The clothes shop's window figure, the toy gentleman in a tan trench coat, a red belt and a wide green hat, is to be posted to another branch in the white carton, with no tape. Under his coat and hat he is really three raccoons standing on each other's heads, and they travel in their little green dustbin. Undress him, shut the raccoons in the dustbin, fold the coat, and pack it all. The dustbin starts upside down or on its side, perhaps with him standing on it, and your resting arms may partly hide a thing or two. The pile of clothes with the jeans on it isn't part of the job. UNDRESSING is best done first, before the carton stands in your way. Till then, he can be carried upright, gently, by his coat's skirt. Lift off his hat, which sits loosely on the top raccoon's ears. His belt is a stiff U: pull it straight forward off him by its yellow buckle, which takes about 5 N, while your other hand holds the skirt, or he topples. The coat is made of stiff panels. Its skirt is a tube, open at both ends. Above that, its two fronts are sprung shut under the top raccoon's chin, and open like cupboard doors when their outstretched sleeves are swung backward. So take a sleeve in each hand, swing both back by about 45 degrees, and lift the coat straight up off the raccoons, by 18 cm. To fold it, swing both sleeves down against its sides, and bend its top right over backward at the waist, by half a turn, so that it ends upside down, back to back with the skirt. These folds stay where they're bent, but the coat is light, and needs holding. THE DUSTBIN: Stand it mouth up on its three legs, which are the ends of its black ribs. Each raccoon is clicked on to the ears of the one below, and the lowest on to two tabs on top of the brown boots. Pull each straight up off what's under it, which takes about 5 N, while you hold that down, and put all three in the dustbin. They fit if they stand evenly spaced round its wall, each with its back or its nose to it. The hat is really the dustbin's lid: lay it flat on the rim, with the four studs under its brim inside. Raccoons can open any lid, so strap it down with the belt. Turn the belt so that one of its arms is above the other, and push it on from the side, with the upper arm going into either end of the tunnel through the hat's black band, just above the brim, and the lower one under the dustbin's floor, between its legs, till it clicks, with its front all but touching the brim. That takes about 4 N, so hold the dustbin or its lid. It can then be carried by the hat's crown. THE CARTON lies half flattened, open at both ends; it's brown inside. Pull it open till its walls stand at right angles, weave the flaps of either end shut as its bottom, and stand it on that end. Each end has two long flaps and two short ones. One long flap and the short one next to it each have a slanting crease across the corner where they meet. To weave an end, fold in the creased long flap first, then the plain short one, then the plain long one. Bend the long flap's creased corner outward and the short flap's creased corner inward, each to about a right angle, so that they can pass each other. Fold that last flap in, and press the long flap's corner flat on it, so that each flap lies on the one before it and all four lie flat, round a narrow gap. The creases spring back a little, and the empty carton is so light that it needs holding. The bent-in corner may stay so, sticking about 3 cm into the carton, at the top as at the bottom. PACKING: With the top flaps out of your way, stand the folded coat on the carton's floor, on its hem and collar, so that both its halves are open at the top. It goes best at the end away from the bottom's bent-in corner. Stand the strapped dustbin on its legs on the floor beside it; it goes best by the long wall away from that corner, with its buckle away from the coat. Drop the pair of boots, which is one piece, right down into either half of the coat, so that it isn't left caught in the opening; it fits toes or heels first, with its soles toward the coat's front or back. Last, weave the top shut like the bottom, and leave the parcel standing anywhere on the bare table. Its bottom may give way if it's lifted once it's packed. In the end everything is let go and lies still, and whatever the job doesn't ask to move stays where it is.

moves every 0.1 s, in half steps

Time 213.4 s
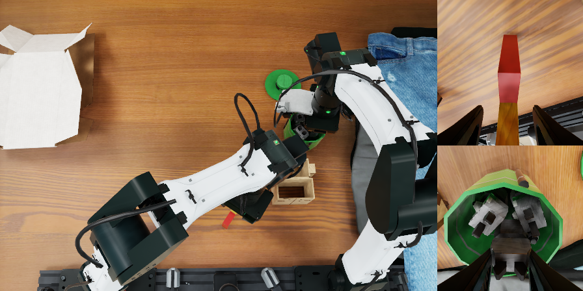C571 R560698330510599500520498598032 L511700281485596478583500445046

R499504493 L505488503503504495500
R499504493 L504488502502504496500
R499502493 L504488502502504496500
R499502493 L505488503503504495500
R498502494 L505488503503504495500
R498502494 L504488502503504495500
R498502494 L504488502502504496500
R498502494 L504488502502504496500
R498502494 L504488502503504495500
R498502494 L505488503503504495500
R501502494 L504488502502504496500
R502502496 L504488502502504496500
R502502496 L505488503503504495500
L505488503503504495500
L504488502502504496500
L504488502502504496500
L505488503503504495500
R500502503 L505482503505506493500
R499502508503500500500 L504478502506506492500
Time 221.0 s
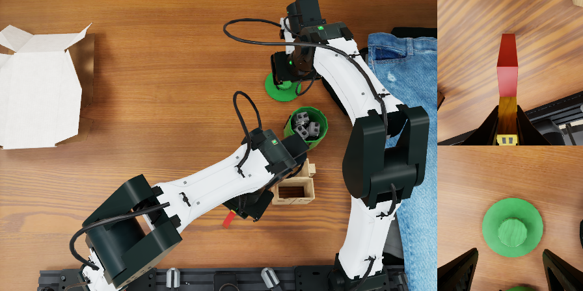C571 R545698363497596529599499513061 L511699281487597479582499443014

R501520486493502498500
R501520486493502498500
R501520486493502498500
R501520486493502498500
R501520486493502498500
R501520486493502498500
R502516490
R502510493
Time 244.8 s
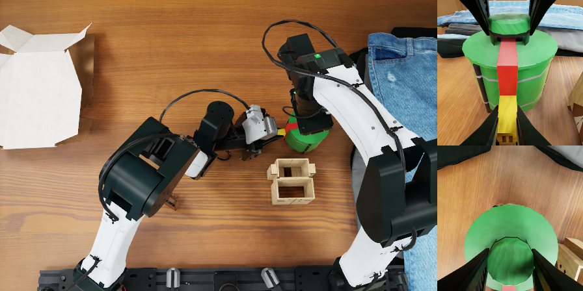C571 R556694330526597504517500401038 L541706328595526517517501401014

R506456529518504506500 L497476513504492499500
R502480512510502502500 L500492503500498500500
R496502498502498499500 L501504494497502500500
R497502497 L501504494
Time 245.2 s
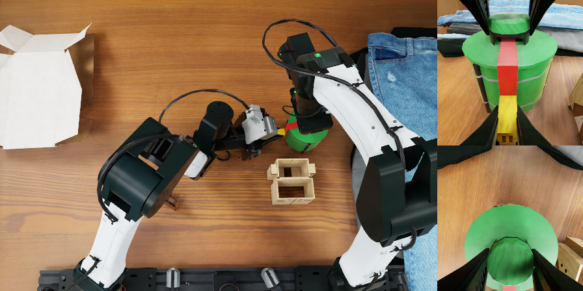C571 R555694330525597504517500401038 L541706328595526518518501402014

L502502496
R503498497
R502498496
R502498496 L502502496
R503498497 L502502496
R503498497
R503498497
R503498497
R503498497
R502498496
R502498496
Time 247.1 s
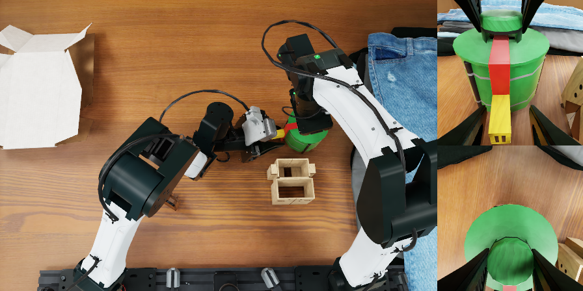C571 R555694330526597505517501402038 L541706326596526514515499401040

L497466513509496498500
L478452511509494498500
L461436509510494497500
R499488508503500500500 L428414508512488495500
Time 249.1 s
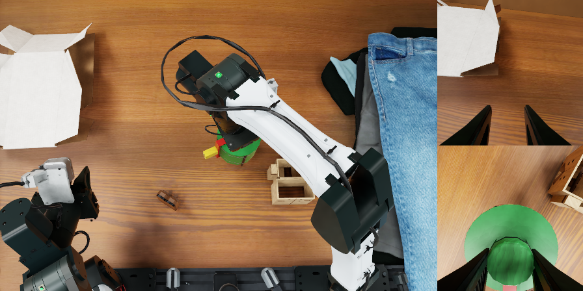C571 R514682319521597510542500409038 L433679299501549587599490505031

R451490408505484509500 L338436456494440518500
R468482399506484510500 L331436451493436519500
R477478397507486512500 L320436444489430517500
R481482396505486512500 L317436440490428516500
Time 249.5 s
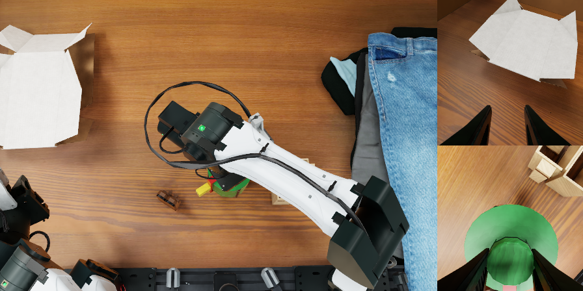C571 R509685301521597512554499416038 L406674292469554578590491542031

R482488398503486510500 L314436437486424514500
R483496418503490510500 L317436431486420512500
R483502436503494510500 L316434427486416509500
R486516467501500507500 L331436425489420509500
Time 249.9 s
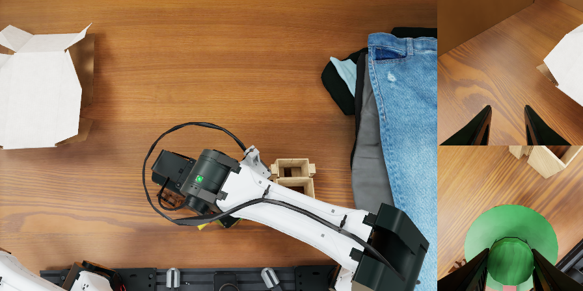C571 R508687285519597514562499422038 L378669285445560559571495571031

R488528486500504503500 L349440428489424509500
R489528496501504504500 L393442441493442511500
R489526499 L428448451495456512500
R490520498 L468474464495476507500
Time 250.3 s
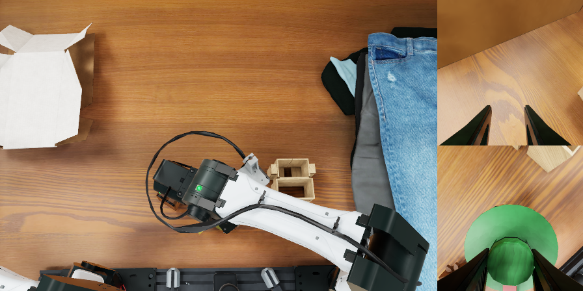C571 R508692284518597514562500422038 L361667279434564539549497587031

R490514501 L492498478494488502500
R495506504502502499500 L496496483495492504500
R502500509505502496500 L496494483495492504500
R499498508505502496500 L495490481494492505500
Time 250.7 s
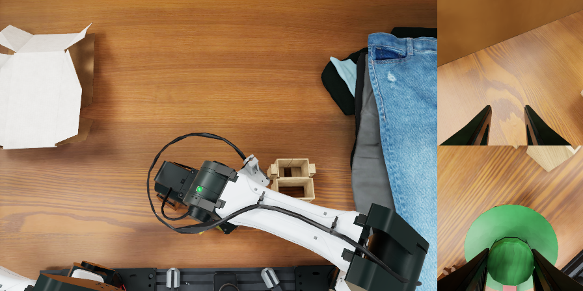C571 R508693284518597514562500422038 L361668278434565538548497588031

R498498510505502496500 L493488482495492507500
R496498508 L493488482495492507500
R496498508 L493488482494492505500
R496498508 L493488482495492507500
R495498507 L493486482495492507500
R495498507 L493488482495492507500
R495498507 L493486482495492507500
R495498507 L493486482495492507500
R495498507 L493486482495492507500
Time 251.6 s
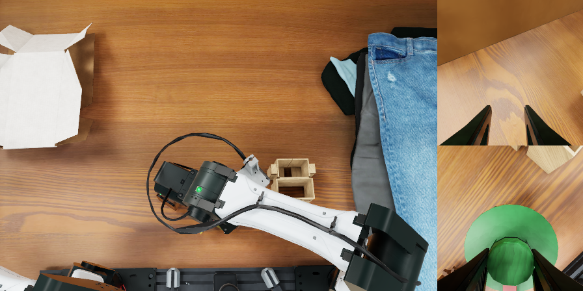C571 R508694284519597515562500422038 L361669278434565538548497588031

R495498507 L493486482495492507500
R495498507 L493486482495492507500
R495496507 L494486484495494507500
R494496505 L494486487497494505500
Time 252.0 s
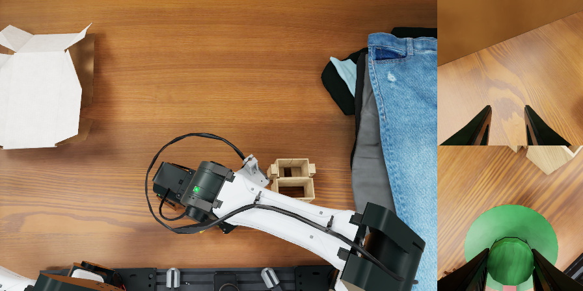C571 R508694284520597516562500421038 L360669278434565537547498588031

R494496505 L495486491498496504500
R495496504 L498486494
R495496504 L498486494
R495496504 L498486494
R495496504 L498486494
R495496504 L498486494
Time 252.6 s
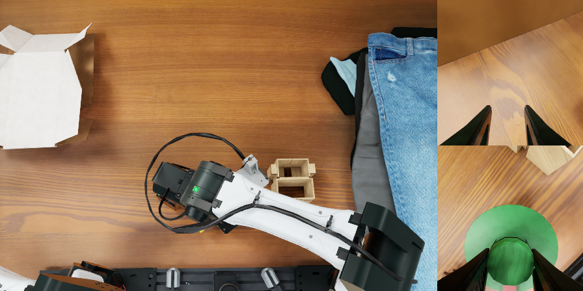C571 R508694284521597516562500421038 L360669277433565536546499589031

R495496504 L499486496
R495496504 L497484497
R495496504 L497486500
R495496504 L497488500
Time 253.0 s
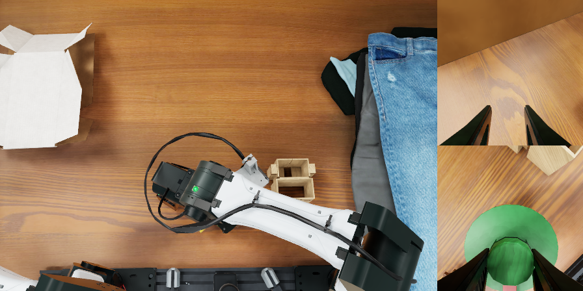C571 R508694284521596516562500421038 L360668276433565535546499589031

R497496503 L497488500
R497496503 L497488500
R497496503 L497488500
R497496503 L497488500
R497496503 L497488500
R496496501 L497488500
R496496501 L497490500
L496492501
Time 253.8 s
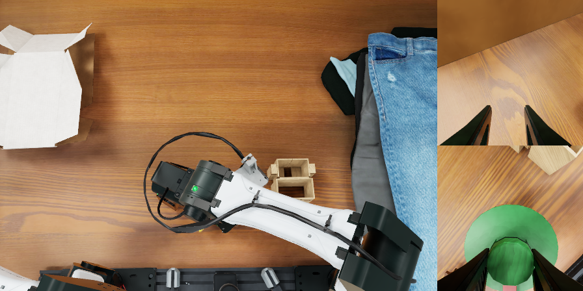C571 R508693285520597516562500421038 L360668276432565535545499589031

L497492503
L497492503
L497492503
L497492503
L497492503
L497492503
L498494501
hold
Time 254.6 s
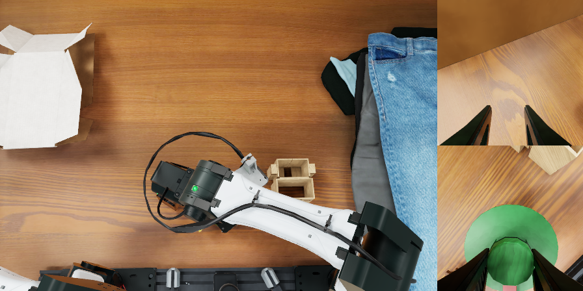C571 R508693285520597516562500421038 L360667276432564535545500589031

hold
hold
R500500500500500500522
R502500499500500500522
R502500499500500500512
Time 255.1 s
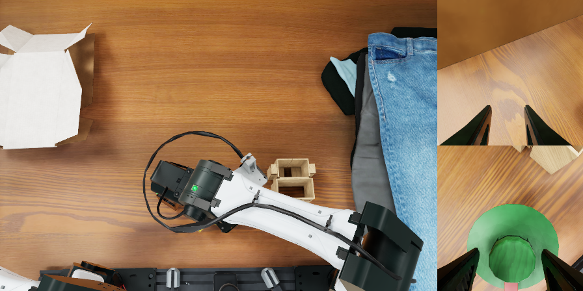C571 R507693285520597516562501421059 L360667276432564535545500589031

R503502497
R504502499
R504502499
R497492503501500504500
R488484505502500506500
R487458506503500510500
R490436506505500512500
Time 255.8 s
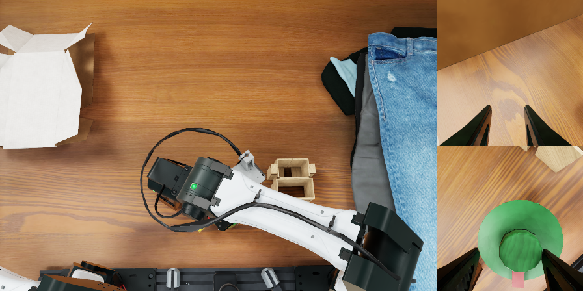C571 R505690286517597518562503421059 L360667276432564535545500589031

R496420501506496510500
R496410498506492510500
R469414513520486517494
R442422530535480523494
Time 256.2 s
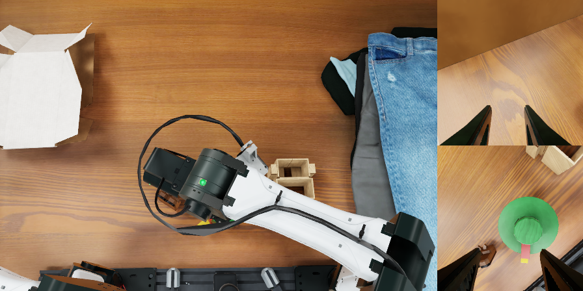C571 R503677287512597522562510422056 L360667276432564535545500589031

R414452543556472526489
R399476553570466525492
R394502560579470520490
R402526566583480509493
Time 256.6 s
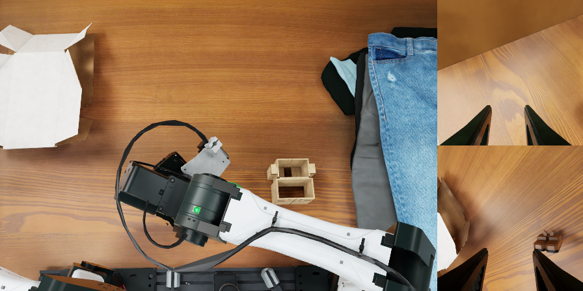C571 R477669298477578559562558447041 L360667276432564535545500589031

R403538571583492506493
R403554571582502502500
R402556569576516504500
R396550569572524508500
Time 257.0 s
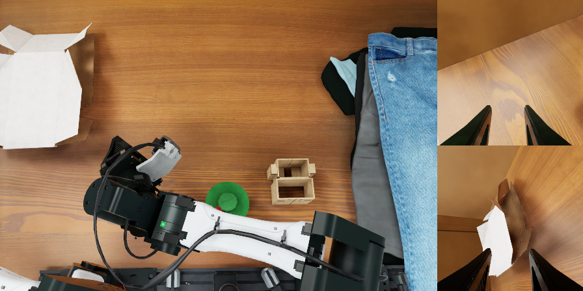C571 R452670311465536586541589480036 L360667276432564535545500589031

R406562563560530507500
R410564557550534507500
R440560540536530499500
R462552526523524494500
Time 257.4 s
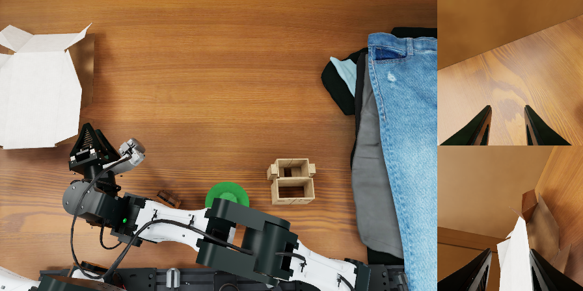C571 R437677321475508597526597499036 L360667276432564535545500589031

R492550506511514485500
R506552495502506480500
R509546489499502483500
R505542488498498486500
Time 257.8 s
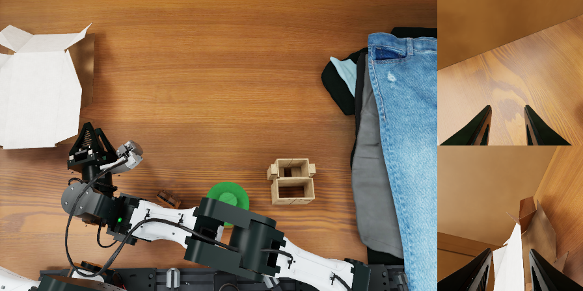C571 R436681323482504598528596501036 L360667276432564535545500589031

R503540487497498487500
R501542489497496487500
R501540489497496487500
R500540487498496488500
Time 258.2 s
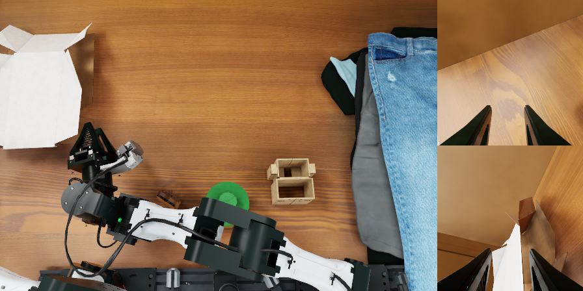C571 R436681323483504598529596501036 L360667276432564535545500589031

R500540487498496488500
R500540487497496487500
R500540487497496487500
R500540487498496488500
R500538487498496488500
R500538487498496488500
R500538487498496488500
R500500500500500500500
hold
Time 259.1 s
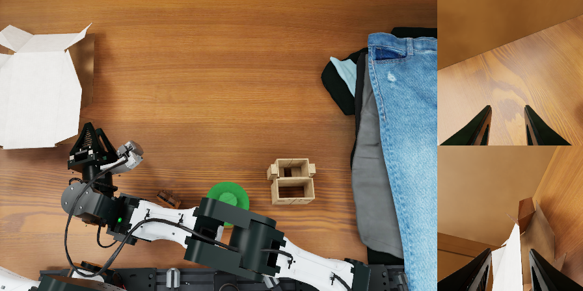C571 R437681323483504598529596501036 L360667276432564535545500589031

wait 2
R499504498
R499504498
R488490502501500502500
R480476504504500502500
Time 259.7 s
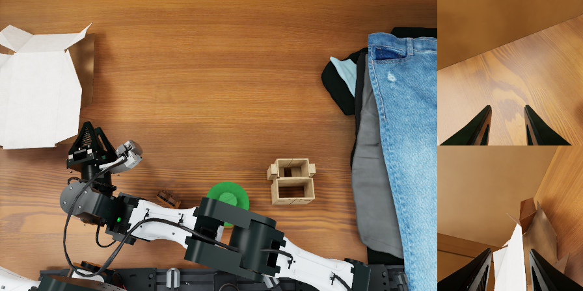C571 R436680323483504598528596501036 L360667276432564535545500589031

R471486506504504499494
R470518507502506490494
R470546507500510484500
R470556504500510482500
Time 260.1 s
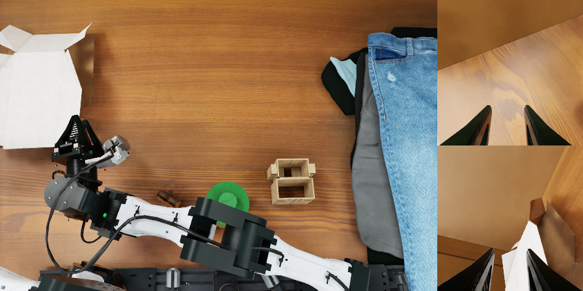C571 R431675326486501599525597503031 L360667276432564535545500589031

R477544501500508484500
R483532496500506487500
R494538492498502488500
R502552490497500487500
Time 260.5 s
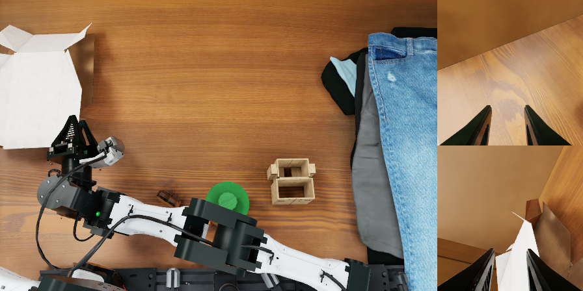C571 R429679327490501599529596502031 L360667276432564535545500589031

R504554489497500487500
R502554490497500487500
R502552490497500487500
R501552489497498487500
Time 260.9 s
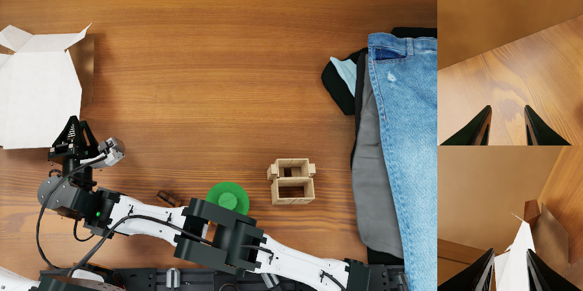C571 R429679327491501600529596502031 L360667276432564535545500589031

R501548489497498487500
R501546489497498487500
R501546489497498487500
R501546489497498487500
R501546489498498488500
R501546489498498488500
R499540490497498490500
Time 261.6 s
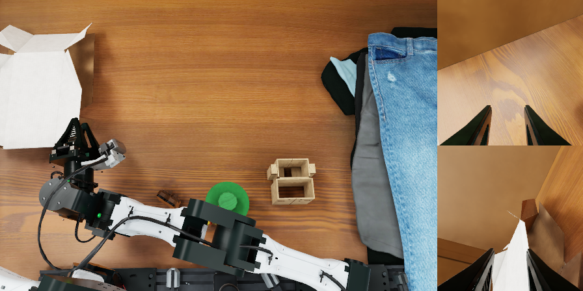C571 R429681326490502600530595501031 L360667276432564535545500589031

R499534493498498491500
R501530494498498491500
R501528494499500493500
R501528494499500493500
R501528494499498493500
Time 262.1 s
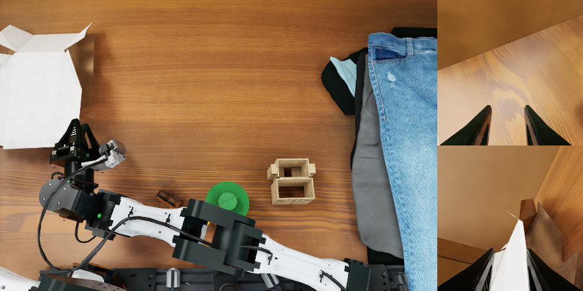C571 R429682326491502600531595501031 L360667276432564535545500589031

R501526494499498493500
R501526494498498491500
R501528494498498491500
R499526493498498491500
R501526494498498491500
R501526494498498491500
R501526494499498493500
R502526499499498493500
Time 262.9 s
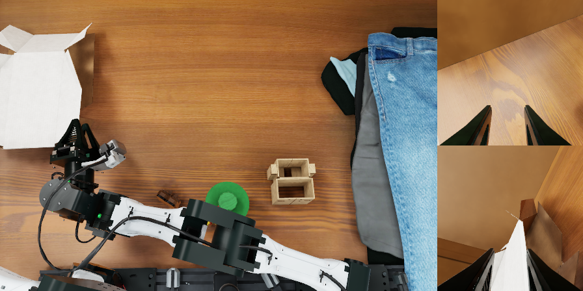C571 R429682326491502600531595501031 L360667276432564535545500589031

R503528503499498493500
R506534513498498491500
R509542524498498488500
R507544520498496488500
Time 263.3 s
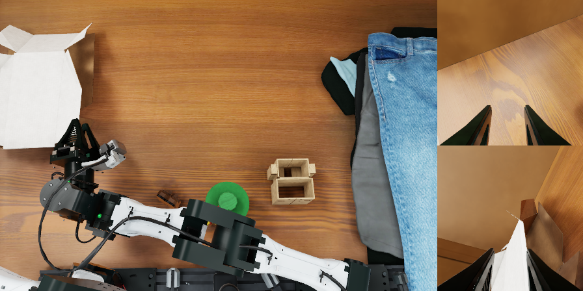C571 R429682326491502600531595501031 L360667276432564535545500589031

R507546518498496488500
R497528515499496493500
R486508509500496497500
R476506499
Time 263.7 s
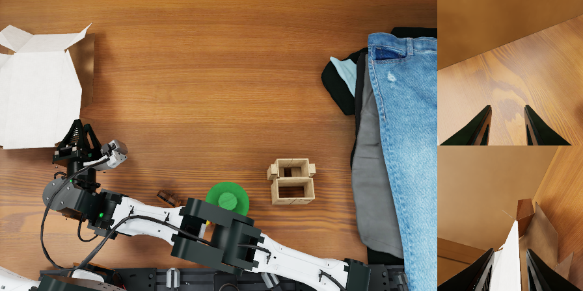C571 R429684327491502600532595501031 L360667276432564535545500589031

R467504491
R468508493
R469514494500498500500
R471516493
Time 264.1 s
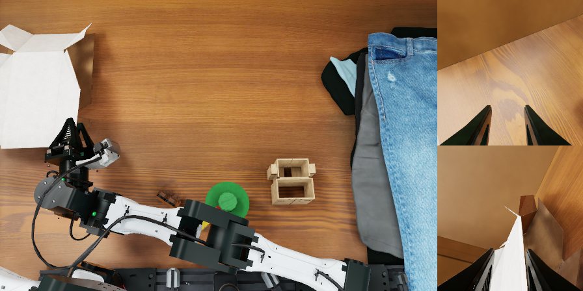C571 R425684328490502599532595502031 L360667276432564535545500589031

R471514493
R476512494
R483510496
R493524495499500496500
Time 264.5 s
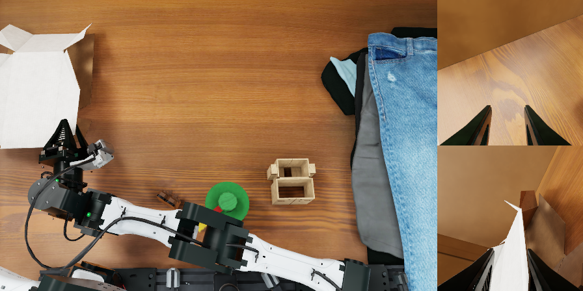C571 R422685327490502599532595502031 L360667276432564535545500589031

R499540493498500491500
R499538493496500493500
R499534493498500494500
R499526493
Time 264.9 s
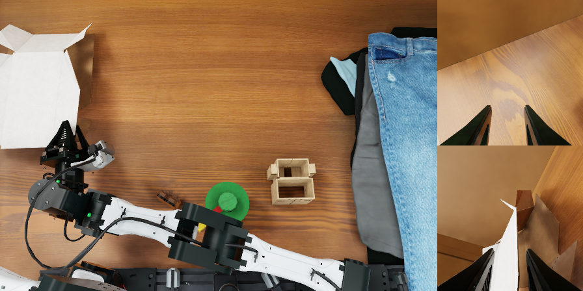C571 R422687327490503599534594501031 L360667276432564535545500589031

R499524493
R498524494
R498524494
R498524494
R498522494
R498522494
R498522494
R498522494
R498522494
R499522496
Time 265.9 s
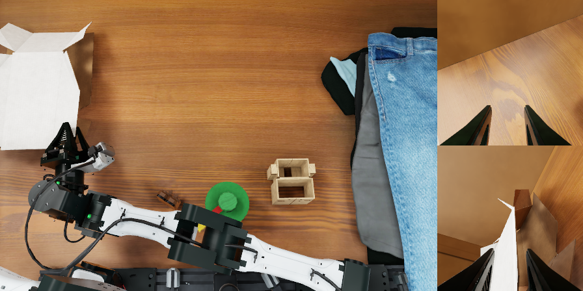C571 R422688327490503599535594501031 L360667276432564535545500589031

R499518498
R501510502
R503506503
R503504503
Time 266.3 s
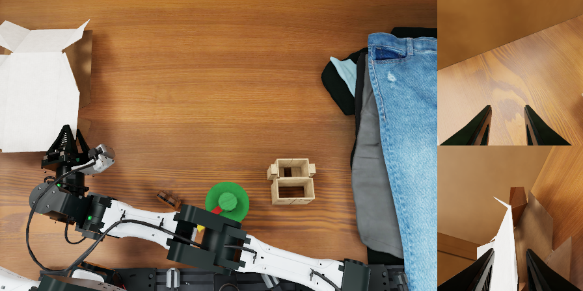C571 R422690326490503599535594501031 L360667276432564535545500589031

R503504503
R503504503
R503504503
R503504503
R503504503
R503504503
R503504503
R503504503
R500500503
hold
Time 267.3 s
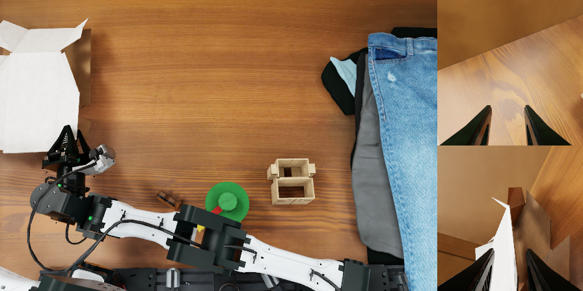C571 R422690326490503599535594501031 L360667276432564535545500589031

hold
hold
R496486501501498502492
R493476501501498504492
R493468501501498507484
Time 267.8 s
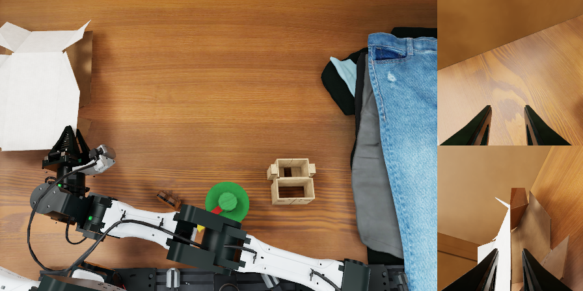C571 R422690326490503599535594501020 L360667276432564535545500589031

R490460501502498509485
R490460501503498510489
R490460501502498509492
R496480501501500504495
